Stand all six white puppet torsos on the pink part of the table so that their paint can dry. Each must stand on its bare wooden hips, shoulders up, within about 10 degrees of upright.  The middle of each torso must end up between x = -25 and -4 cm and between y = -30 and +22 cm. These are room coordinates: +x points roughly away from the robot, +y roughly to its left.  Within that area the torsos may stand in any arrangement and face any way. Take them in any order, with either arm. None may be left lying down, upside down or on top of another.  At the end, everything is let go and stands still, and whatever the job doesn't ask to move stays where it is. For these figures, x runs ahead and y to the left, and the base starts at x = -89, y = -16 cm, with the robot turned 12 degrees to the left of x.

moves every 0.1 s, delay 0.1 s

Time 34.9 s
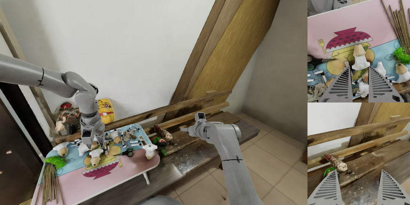C530 R565644406501566575600501498119e552601263 L421638365483599502403484480050e410499306 E500530

L495506496485491499500
L499508494488493498500
L500510494491495498500
L499511495493497499500
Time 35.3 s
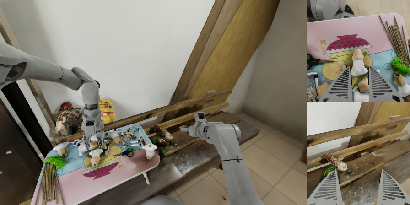C530 R565644406501566575600501498119e552601263 L420641363487598483406483472050e422507316 E500530

L500509496496498499500
L500507497
L501503498
L502501500
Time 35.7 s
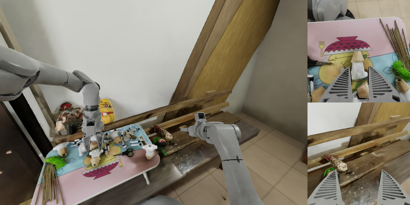C530 R565644406501566575600501498119e552601264 L420643362488597479406482471050e425512319 E500530

Le504503502
hold
hold
hold
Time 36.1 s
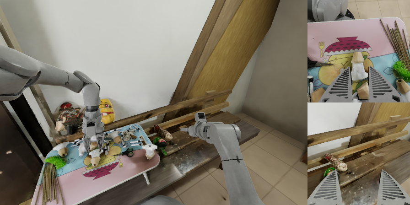C530 R565644406501566575600501498119e552601264 L420643362488597479406482471050e426512319 E500530

hold
hold
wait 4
L499502499499500498500
L499504499498499496500
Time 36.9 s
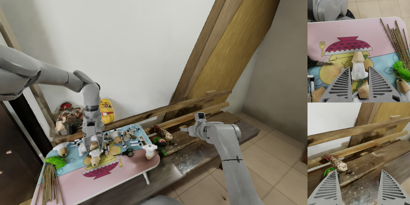C530 R565644406501566575600501498119e552601264 L420643362489597479406483471050e426513319 E500530

L500507498497499495500
L500507497498500497500
L500508496
L500507497
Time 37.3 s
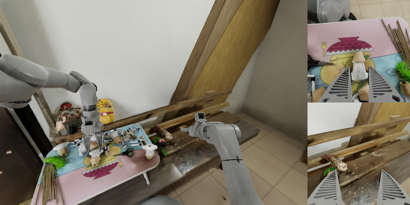C530 R565644406501566575600501498119e552601264 L420644362494597477405487470050e428518320 E500530

L499507497
L499507498
L499507498
L498507498
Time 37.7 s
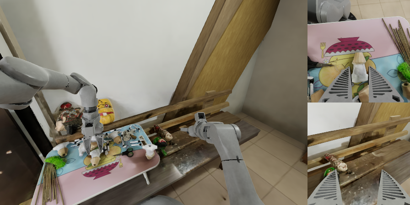C530 R565644406501566575600501498119e552601264 L421646361494597477405488471050e428519320 E500530

L498506499
L499506499
L498507498
L498507499
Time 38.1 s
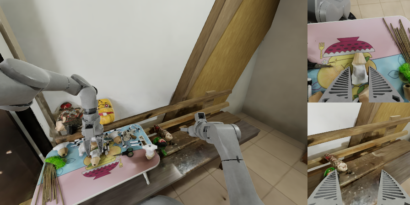C530 R565644406501566575600501498119e552601264 L420649361494597477405487471050e428520320 E500530

L499507498
L498507498
L499507498
L499507498
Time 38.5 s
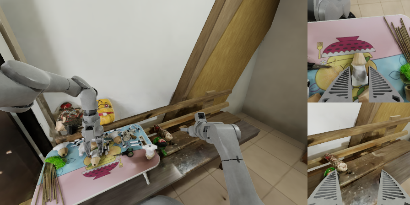C530 R565644406501566575600501498119e552601264 L420651361494597477405487471050e428521320 E500530

L499507498
L498507498
L498507499
L498507499
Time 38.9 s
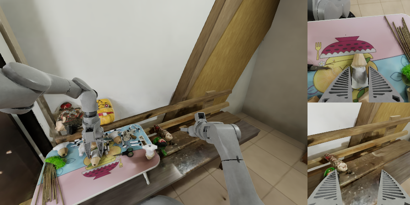C530 R565644406501566575600501498119e552601264 L420652360495597477405488471050e428522320 E500530

L498507499
L499506499
L499504499500500500495e495504499
L499503499500500500495e495503499
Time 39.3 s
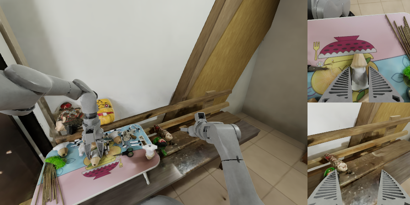C530 R565644406501566575600501498119e552601264 L421654360495597477405488471049e428523320 E500530

L495504496499500501493
L496503497499500501493
L497502498500500501493
L498502498500500500493
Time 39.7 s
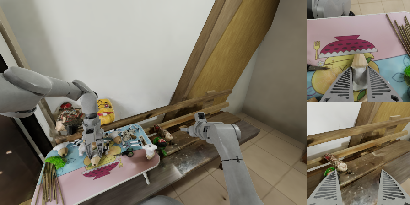C530 R565644406501566575600501498119e552601264 L420654360495597477405488470041e428524320 E500530

L498501498500500500495
L498501498499500501495
L499501499499500501507
hold
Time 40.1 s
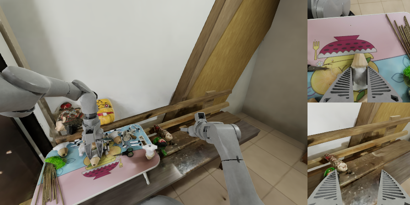C530 R565644406501566575600501498119e552601264 L420654360494597477405488470041e427524320 E500530

hold
hold
L500496499
L500490500
L500477502
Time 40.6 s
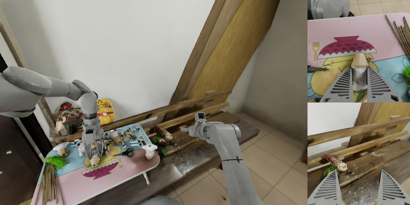C530 R565644406501566575600501498119e552601264 L420654359494597476405487471041e427523320 E500530

L500467504501501501500
L512466505503506504500
L525469506504511508500
L536481505508516507500
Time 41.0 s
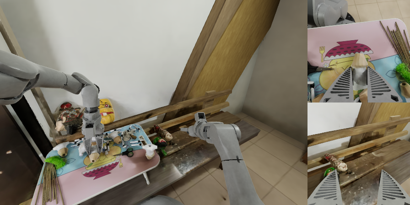C530 R565644406501566575600501498119e552601264 L425642359487597479404482478041e423511317 E500530

L542494504512518505500
L543499500515517500500
L539500500517517496500
L536500499521516493500
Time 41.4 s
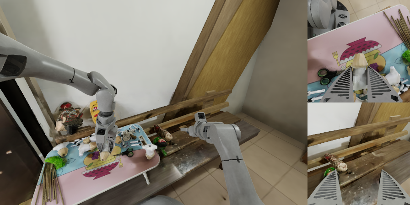C530 R565644406501566575600501498119e552601264 L439642360481598500402481498041e419500313 E500530

L536500498524515490500
L535498496524512488500
L532497496523510488500
L528498497521508489500
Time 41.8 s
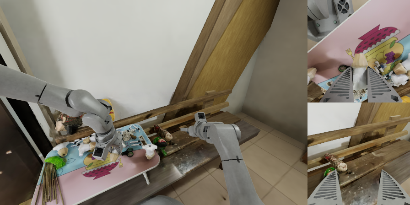C530 R565644406501566575600501498119e552601263 L452642360497593535402491516041e402501301 E500530

L524498497520506489500
L521500495519506489500e471542469
L520501494519505490500e477544472
L516505493519504490500
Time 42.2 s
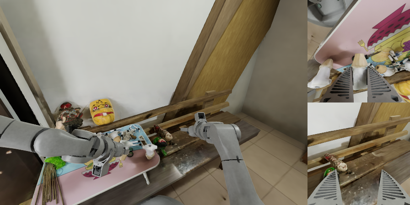C530 R565644405501566575600501498119e552601263 L464639360517576562404499527041e390514290 E500530

L516508491519504490500
L515510491520504490500
L517513488521504490500
L515520485518504492500
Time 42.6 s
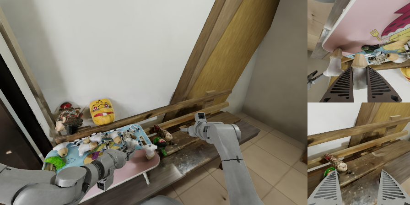C530 R565644405501566575600501498119e552601263 L473636361533547582407503536041e389534288 E500530

L513526483514504493500
L507524487510503495500
L503522490507501497500
L501514495504500498500
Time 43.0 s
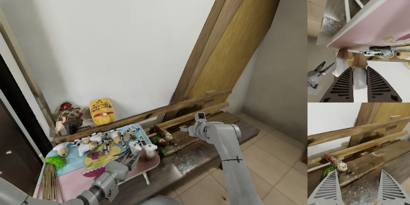C530 R565644405501566575600501498119e552601263 L477641358541525588409504541041e397554292 E500530

L500511495502501499500e504516494
L499506499e500508494
L496506498
L497503500
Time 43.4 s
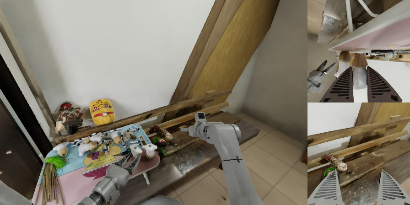C530 R565644405501566575600501498119e552601263 L478643356542521588409504542041e400561291 E500530

L498502501
L498502501
L499502501
hold
